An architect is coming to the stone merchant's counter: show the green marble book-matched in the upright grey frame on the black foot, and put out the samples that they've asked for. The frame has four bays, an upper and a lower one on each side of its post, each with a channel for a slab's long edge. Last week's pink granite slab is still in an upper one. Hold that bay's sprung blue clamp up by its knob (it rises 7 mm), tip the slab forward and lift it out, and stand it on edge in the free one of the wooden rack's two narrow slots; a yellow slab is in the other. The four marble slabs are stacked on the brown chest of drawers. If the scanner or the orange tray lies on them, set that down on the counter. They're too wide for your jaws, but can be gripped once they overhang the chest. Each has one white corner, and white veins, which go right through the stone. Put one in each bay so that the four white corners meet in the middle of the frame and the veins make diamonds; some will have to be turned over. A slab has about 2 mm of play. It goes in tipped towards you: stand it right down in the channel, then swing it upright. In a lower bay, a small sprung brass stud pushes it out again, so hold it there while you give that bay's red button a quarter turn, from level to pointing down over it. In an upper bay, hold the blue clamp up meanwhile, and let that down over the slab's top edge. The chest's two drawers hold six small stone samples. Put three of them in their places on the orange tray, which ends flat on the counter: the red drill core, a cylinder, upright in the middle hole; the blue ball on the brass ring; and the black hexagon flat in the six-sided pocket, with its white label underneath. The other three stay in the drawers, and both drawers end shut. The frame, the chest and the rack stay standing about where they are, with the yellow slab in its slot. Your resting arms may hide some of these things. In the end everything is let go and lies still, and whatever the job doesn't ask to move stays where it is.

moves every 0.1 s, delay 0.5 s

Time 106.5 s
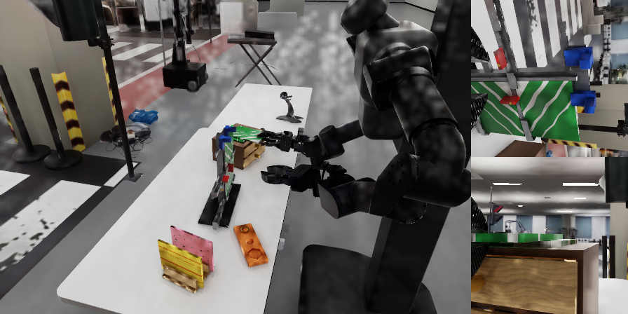C530 R524665588405500532500600500007e653616554 L523642474426526562564500577031e587580368

hold
R507491495 L500498504498506501500
R514483490 L499495507496512502500
R519474478510495501494e525485513 L496489510493519504500
R520469468520491502494e524483521 L496485514491525505500
R515472460527487503494 L494483515490528507500
R511476458529485503494 L493482515490529507500
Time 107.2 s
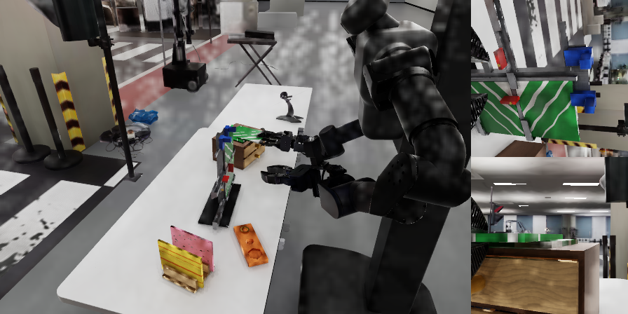C530 R523665588405500532500600500007e653616554 L523642474426526562564500577031e587580368

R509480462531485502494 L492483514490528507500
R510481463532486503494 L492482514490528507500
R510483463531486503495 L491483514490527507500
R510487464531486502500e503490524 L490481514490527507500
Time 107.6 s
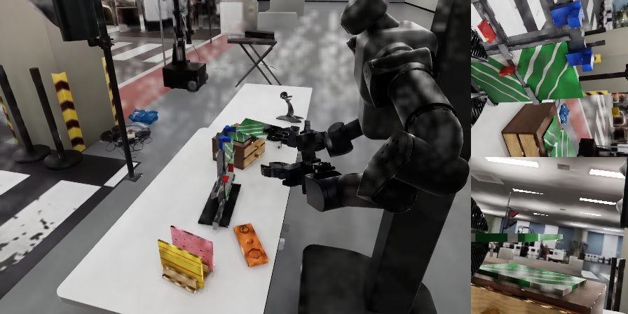C530 R530653579403492524497598521007e662611558 L524639480448532580585511551031e580570365

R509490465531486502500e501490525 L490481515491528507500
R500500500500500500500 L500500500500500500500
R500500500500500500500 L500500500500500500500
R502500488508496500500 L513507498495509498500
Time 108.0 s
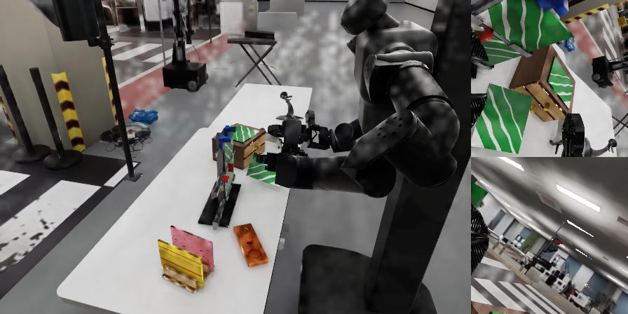C530 R534644563402482496484578561000e665607564 L525634486484542589597522508031e574565366

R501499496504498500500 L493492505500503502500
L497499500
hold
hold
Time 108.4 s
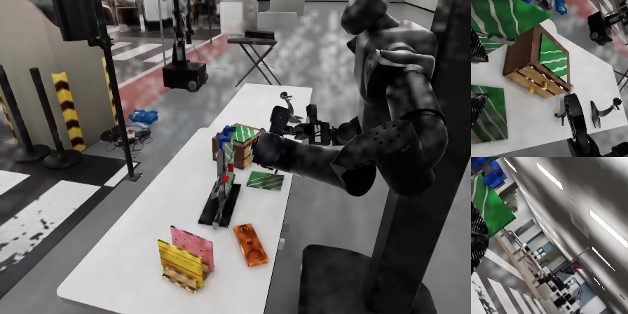C530 R536640555403483482475561575000e665605570 L524631489501549587595526484031e571571368

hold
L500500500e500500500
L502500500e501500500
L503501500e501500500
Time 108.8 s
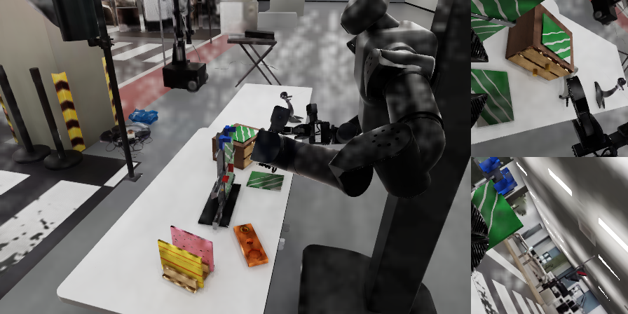C530 R536640553404484478473557578000e665604571 L525631489506551586594525478031e571572369

L502501500e500499500
hold
hold
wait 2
Re500500500
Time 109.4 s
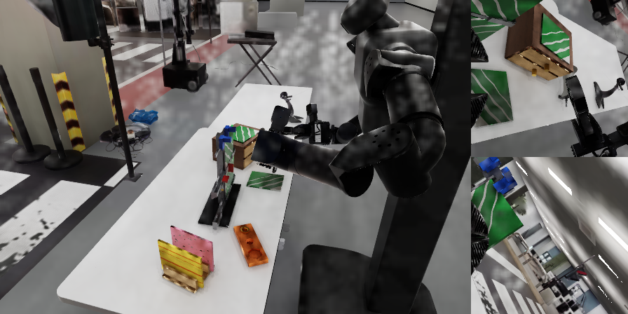C530 R536640553404484479473557578000e665604571 L525631489506551586594525479031e571572369

Re500500500
Re500500500
Re500500500
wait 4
R495511498504501492514
R490523497508502485508
R485531494512502478514
R480539493515503472509
R479538491516503471516
R477535489516503472512
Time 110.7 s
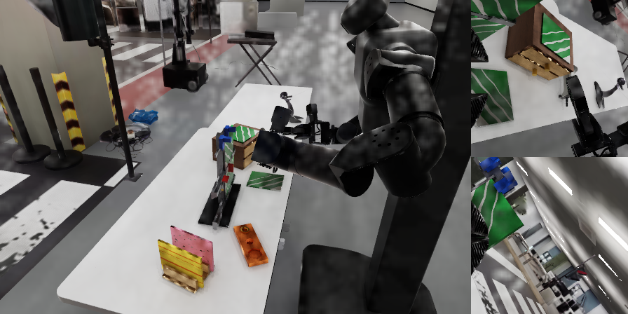C530 R536640553404484479473557578000e665604571 L525631489506551586594525478031e571572369

R476534488515502472518
R474534489515502472513
R472532491515502475514
R471530491513502476509
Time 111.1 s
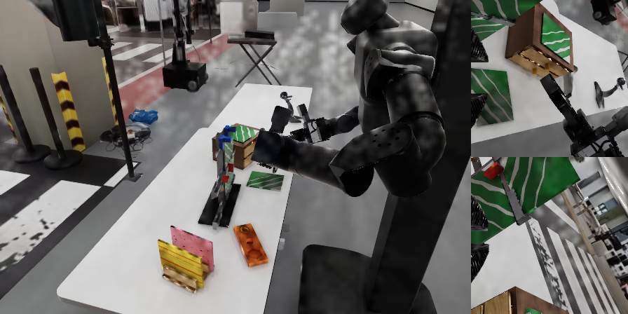C530 R530659552405527486500546589015e663603578 L525631489506551586594525478031e571572369

R470529495510502482505
R466525499507501488500
R473525503504501493500
R476521504
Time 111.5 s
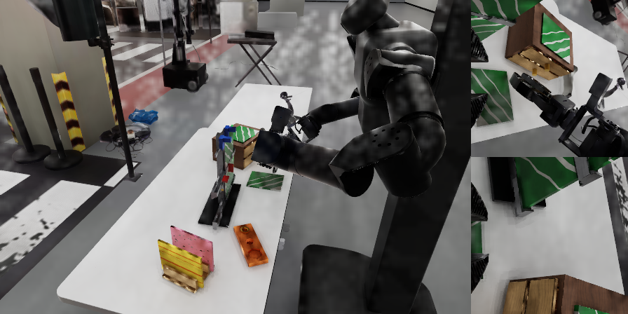C530 R524678549427568502521519596033e647611578 L525631489506551586594525478031e571572369

R490517503
R500513501e497498506
R507506496500499501500e504498509
R512503497
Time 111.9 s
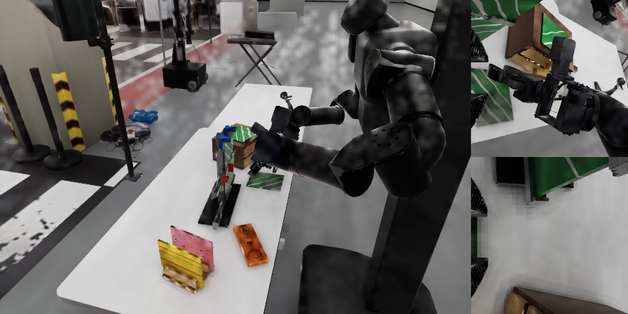C530 R513691548446583514526501597040e624620570 L525631489506551586594525478031e571572369

R519502493500497500500
R522502491500495499500
R525502491500495499500
R526502491500495499500
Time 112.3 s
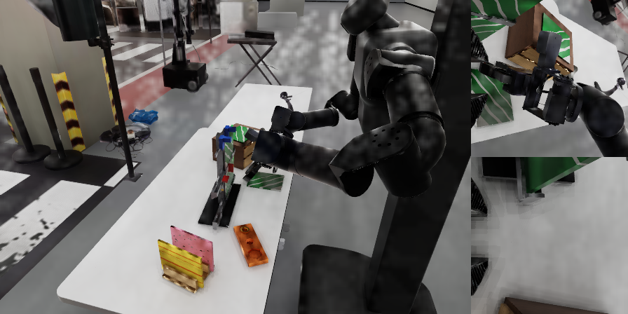C530 R510697548446583514526500597040e619621569 L525631489506551586594525478031e571572369

R526502491500495500500
R525502491500496500500
R523502492500496499500
R521502492500496499500
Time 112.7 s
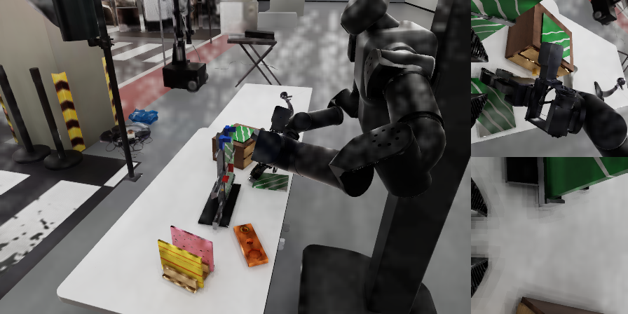C530 R516697546445583512522500598040e624620572 L525631489506551586594525478031e571572369

R514495495
R509488497
R510478498498500501500
R515472499497501503500
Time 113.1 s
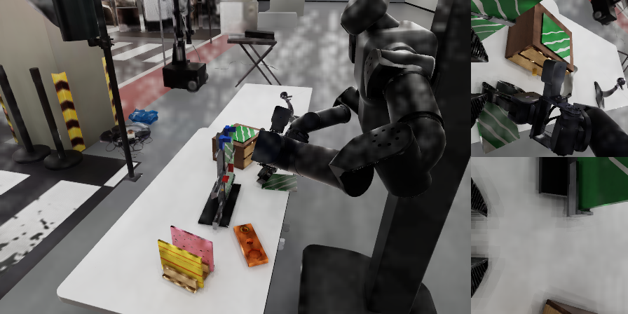C530 R525697543444583509517500599040e631618575 L525631489506551586594525478031e571572369

R535478496493503505500
R550485493490505507500
R563492491489505506506
R565492490488505505506
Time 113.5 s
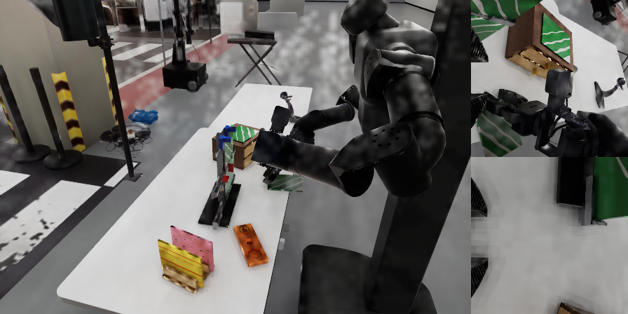C530 R531694541445583507514501599040e636616577 L525631489506551586594525478031e571572369

R561493492489505505507
R556493493490505505500
R548495494491504504500
R541498495493503502500
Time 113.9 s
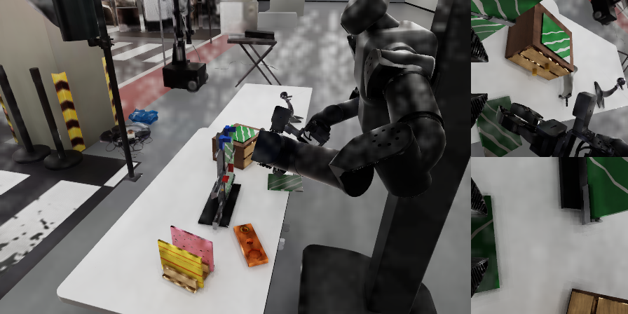C530 R542686540439579503518511598040e649610581 L525631489506551586594525478031e571572369

R529498498496502502500
R520498498497501502500
R511499499
R504500499
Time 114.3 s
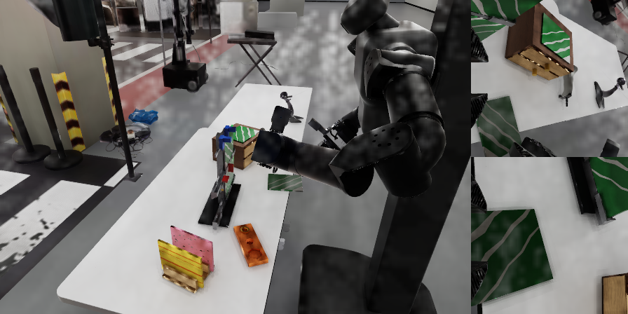C530 R564682536431572495523529593047e669594583 L525631489506551586594525478031e571572369

hold
hold
hold
R502503500493500500500
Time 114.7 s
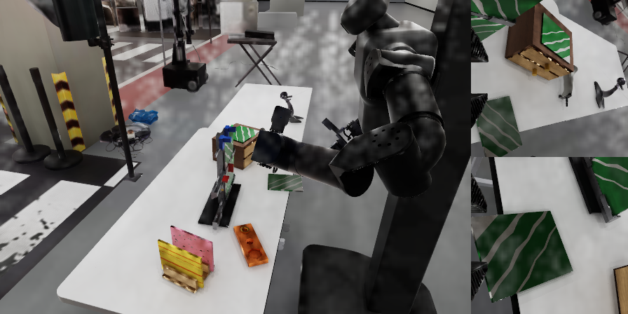C530 R577681535428569491525537590048e676586583 L525631489506551586594525478031e571572369

R504507500486500500500
R507513504478502500500
R507516504472503501500
R506519508472507505500
R502519508472510508500
R501520506474513509500
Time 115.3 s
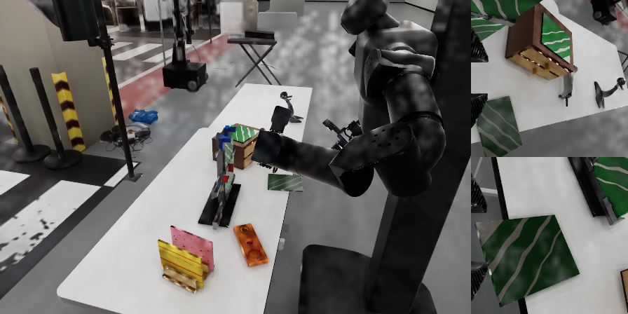C530 R578681533429568485525544586048e676585584 L525631489506551586594525478031e571572369

R498519505476515511500
R497518502478517513500
R495518502481518514500
R494516501485517513500
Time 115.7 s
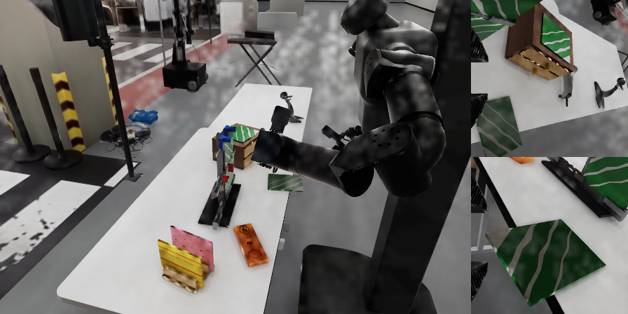C530 R580687533423553464526577559048e674587584 L525631489506551586594525478031e571572369

R493514501489515511500
R494512502492512509488
R494510502493510507488
R494507503495508505485
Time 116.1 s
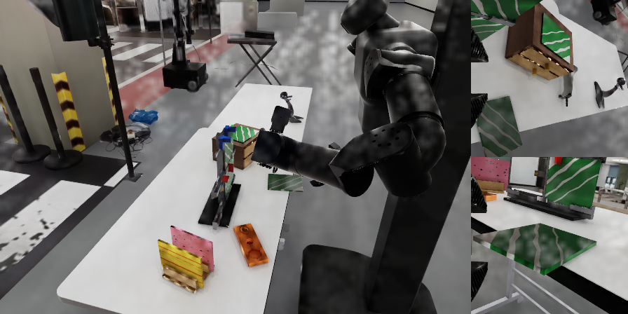C530 R579692535408525469518596523048e672599570 L525631489506551586594525478031e571572369

R495505502497506504491
R498503502499503502495e488507500
R498502502e495503505
hold
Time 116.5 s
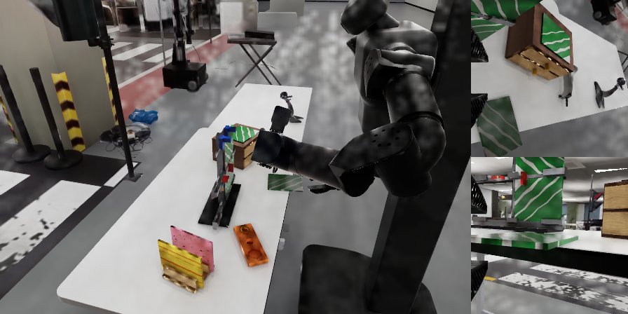C530 R578696535401507484506600505046e664610555 L525631489506551586594525478031e571572369

hold
hold
hold
hold
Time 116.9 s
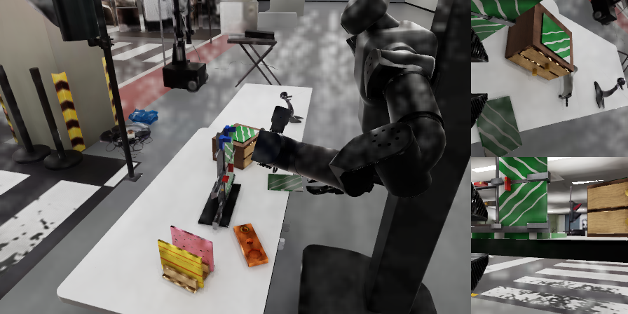C530 R576698536400500493500600500031e657614551 L525631489506551586594525478031e571572369

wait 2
R490499501
R479499502
R471497502500500501493
R469497503500500501493
R476498503500500501493
R482498502
R492499501500500500476e495502507
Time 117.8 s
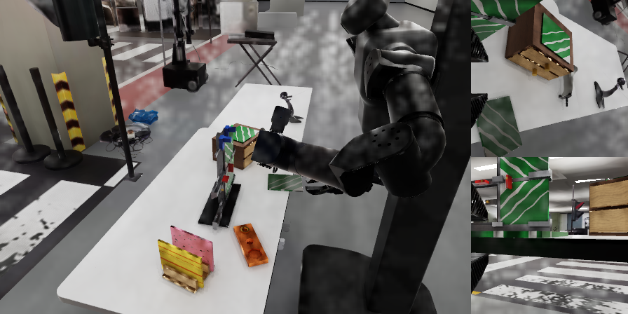C530 R575698536400501492501600500031e656615551 L525631489506551586594525478031e571572369

R497499500499500500477e497501507
R500500498500499500485
R500500499500500500494
R500500500500501500494
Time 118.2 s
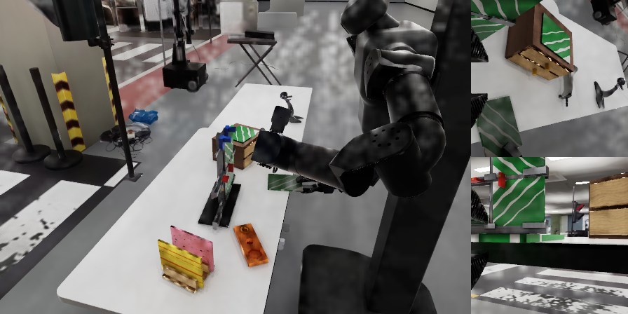C530 R564698536400500492500600500025e653616552 L525631489506551586594525478031e571572369

R500500500500501500494
hold
hold
hold
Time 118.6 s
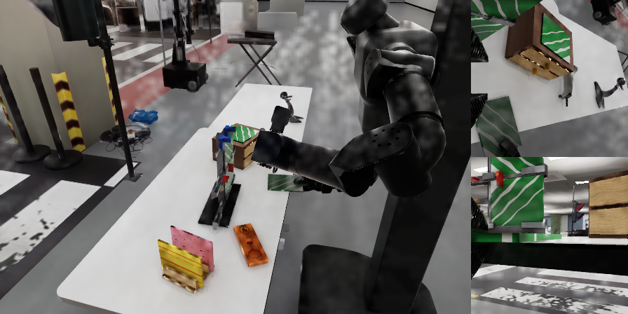C530 R562697537400500492500600500007e652617554 L525631489506551586594525478031e571572369

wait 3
R500489501 L500499501500501500500
R500478501 L499498502500503500500
R494461499 L498497503499505501500
R488451498 L497497503498505502500
R478448496501499503494 L497495504497507502500
R471454495503498503494 L498495505497509501500
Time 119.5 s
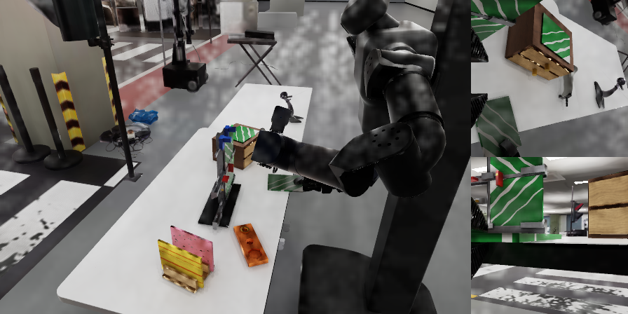C530 R562697536400500493500600500007e652617554 L525631489506551586594525478031e571572369

R472459494512496505494 L495493506497509502500
R479462493521493508494 L495493506497510503500
R487470492526491509494 L495492507497511503500
R491475492528491509494 L495493507497510502500
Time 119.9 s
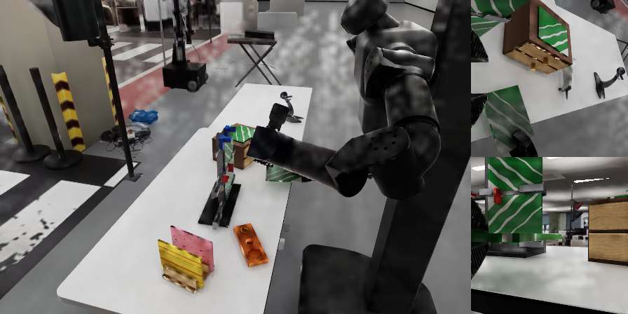C530 R560685536400502493502600500007e662610559 L525630490510552585592526473031e569574370

R493478492529491510494 L495494506497509502500
R495479492528490510494 L496494506497509503500
R495481493529490509494 L497494506497509502500
R495480493530491510494 L497494505497508502500
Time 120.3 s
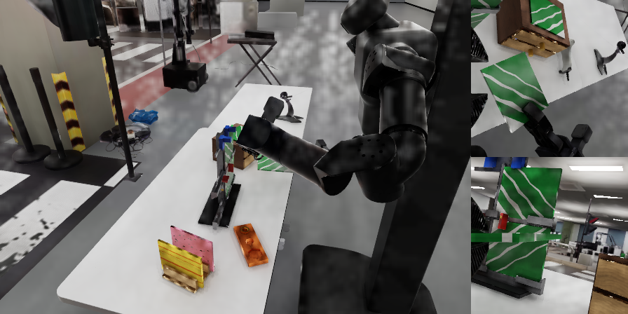C530 R549668534401496485493597523007e664607564 L525627492522557579586527456031e564580375

R495479494529491511494 L496495504497507502500
R494479495529491510494 L497496504498507501500
R494479496530491510494e492486533 L498496504498507501500
R494478495530490510494 L498497504498506501500
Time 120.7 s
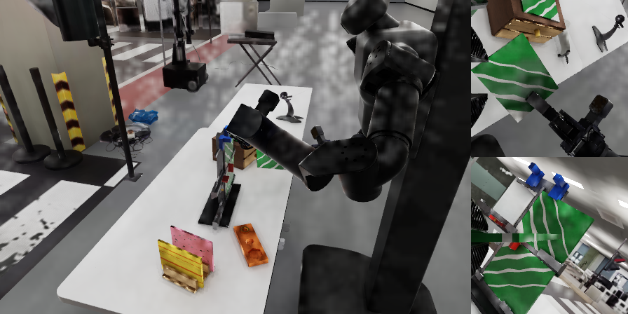C530 R547659530405493469475577558007e663607571 L523625495531562572578527443031e558584381

R495479494530490510494 L498496504499505502500
R494477495529490511494 L498497503499504501500
R496479495526491509494 L499498502499504501500
R495480495525492509494 L499498502499504501500
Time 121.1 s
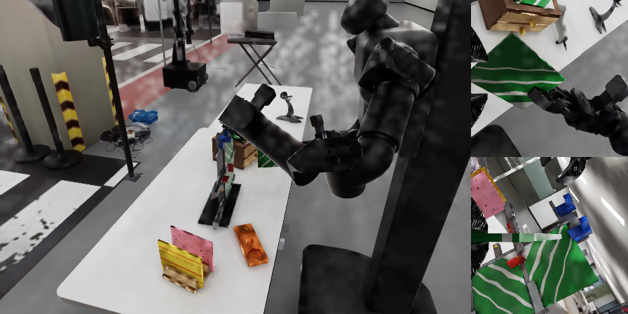C530 R546653527410497456459547579007e661604579 L522623496536565567572527435031e554586386

R497484495518494507494 L500499501499503500500
R497487497512496505494 L500499501
R499494498507498502494
R499495499
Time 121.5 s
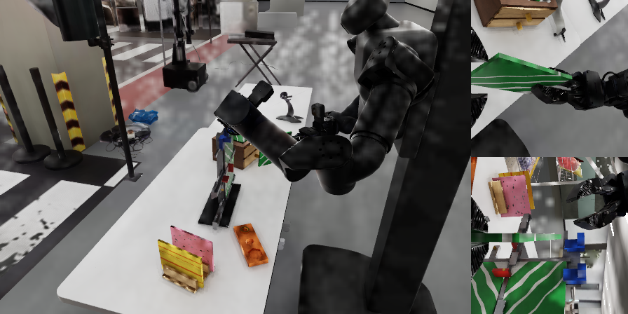C530 R544645524418509443443499582007e658596593 L522622497540567562566526429031e550587390

hold
hold
hold
hold
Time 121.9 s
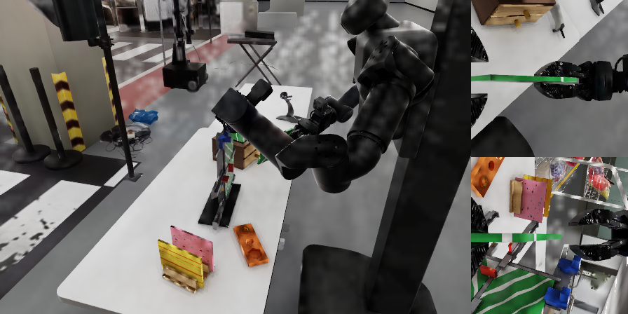C530 R544641523422516440438476575007e656590601 L521622498542568561563526427031e549587392

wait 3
L503506506
L507512511
L513518515500501500496
L515522517
L515520517500501499495
L513517515
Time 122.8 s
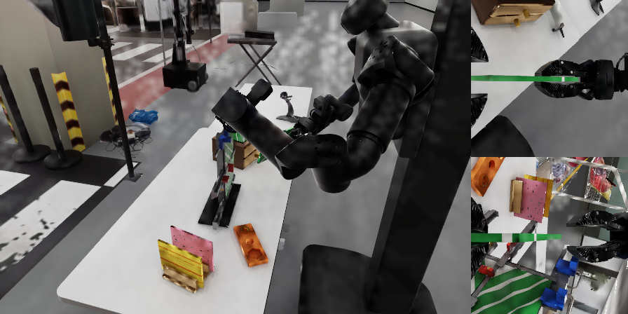C530 R543640523422517440438474574007e655589601 L522622498542568560563526427031e548587392

L509513510
L507510507
L503506504500499500474
L502502502500499500474
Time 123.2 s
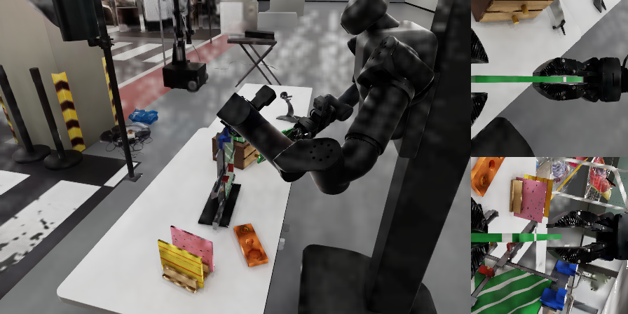C530 R543640523422517440438474574007e655589601 L525628503541568560563526427028e549590395

L501500500500500500483
L501500500501500500493
L501500500501500500493
L501500500500500500493
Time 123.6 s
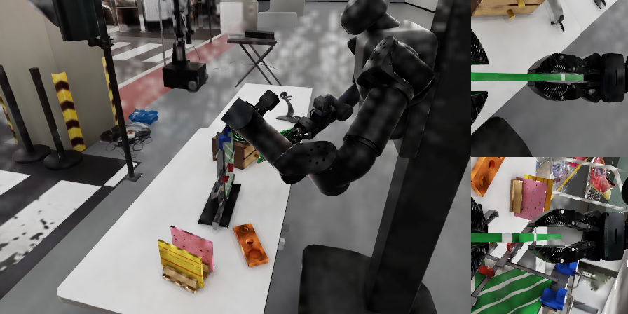C530 R543640523422517440438474574007e655589601 L529634508542568560563526426022e549593397

hold
hold
hold
hold
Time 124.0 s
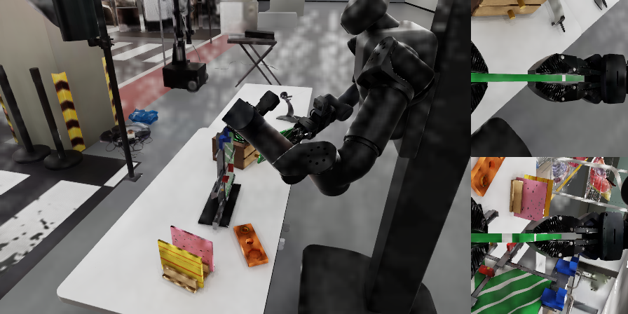C530 R543640523422517440437474574007e655589601 L529634508542568560563526427007e549593397

R500500501499500500518
R500500501499500500518
R499501500500500500515
R500502500501500500506
R501502500
hold
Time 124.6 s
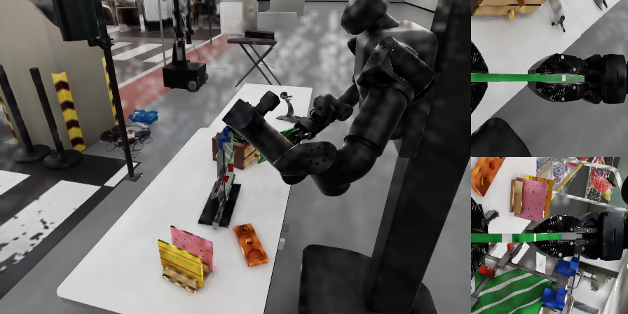C530 R543640523422517440437474574008e655589601 L529634508542568560563526427007e549594397

hold
hold
R508499506
R515498512
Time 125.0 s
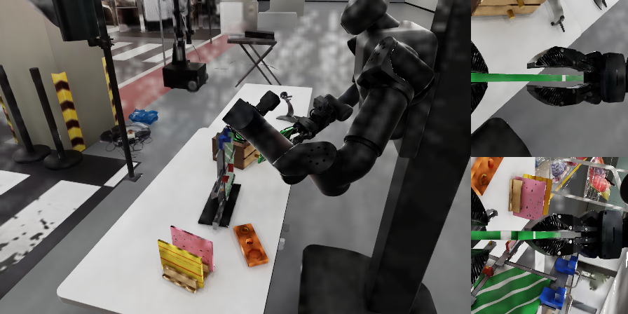C530 R543639523422516440438474574023e655588602 L529634508542568560563526427007e549594397

R524496519500500500508
R530495523500500499508
R528497521500500499507
R524498516
R512501507499501498500 L494500491500496500493
R502503500499503497500 L487499482500492500493
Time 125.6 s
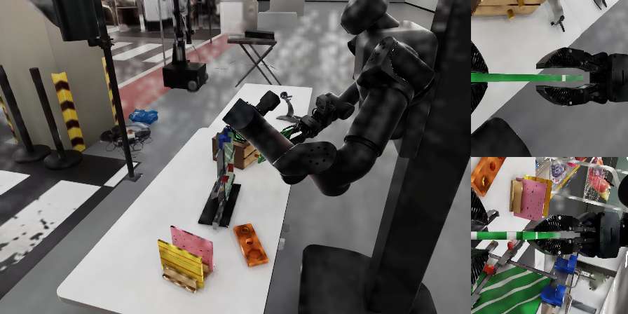C530 R547638526422516440438474574024e656584604 L529634508542568560563526427007e549594397

R484505486497506497509 L477498468501486500493
R472508474495507497508 L472496460501481501493
R460506465493509497506 L468498454500479501493
R455507463494510497500 L470497454500480501493
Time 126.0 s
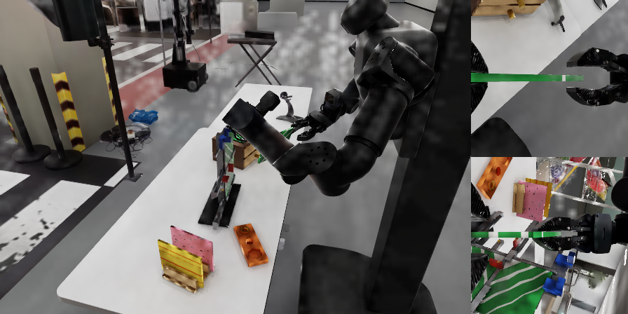C530 R556636533421516440438474574031e656574610 L529634508542568560563526427007e549594397

R454506460493510497500 L469498453500479501493
R455506461493509496500 L469497453500479501493
R458507464494509496500 L471498459500482501493
R461507467495508497500 L472499464500485501493
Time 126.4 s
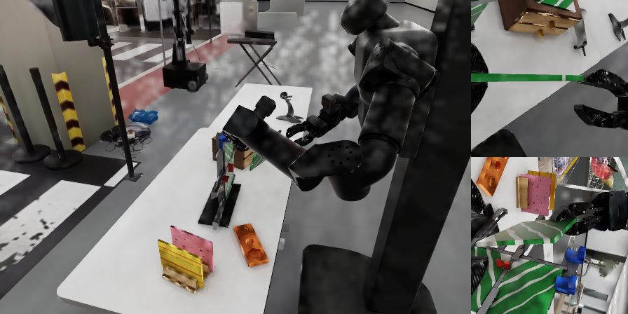C530 R550641527418519447444481580038e659583602 L519634494527568568578527443007e557586384

R469506472495506498500 L473502480500490501493
R474505477496506498500 L472504492499494501493
R481505484498504498500 L478501502
R486503487498502499500 L482500503
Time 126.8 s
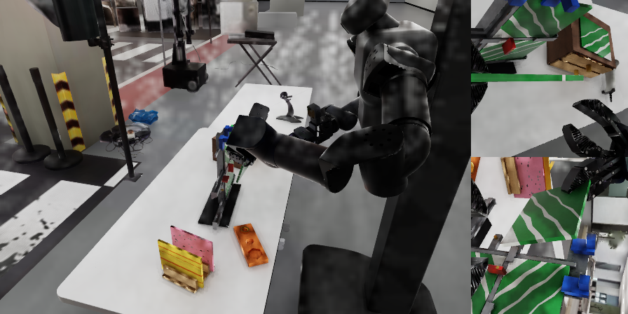C530 R532645513412520457455492589040e657603584 L506632476505567574591528469007e565574372

R492502494 L490500503
R498500497 L496500501
hold
hold
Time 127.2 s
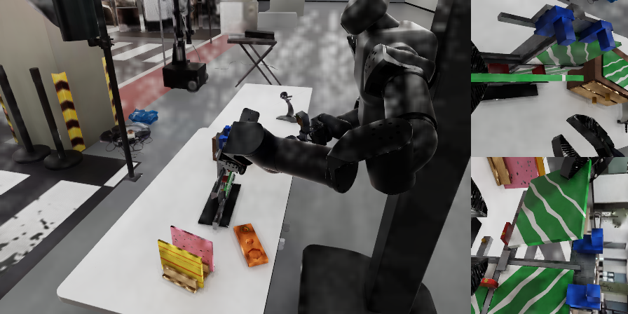C530 R521648502409522465463498593040e650614570 L496633469495568573594528480007e566571370

hold
hold
R498496497500502501500 L496500501500500499493
R496492496500505502500 L491501502501499498493
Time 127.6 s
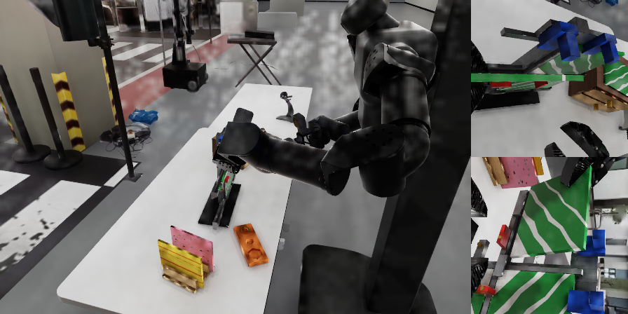C530 R518649500409522466465500594040e648616566 L492634470494568573594529481007e564575373

R494485492500508503500 L488501503
R494482490499509503500 L489502502
R492475485498512505500 L494501503
R490472485499514506500e488507474 L498501503
R491473482498514505500e483508476 L500502503
R489472483499513506500 L501502503
R490474483499512506495 L501503501
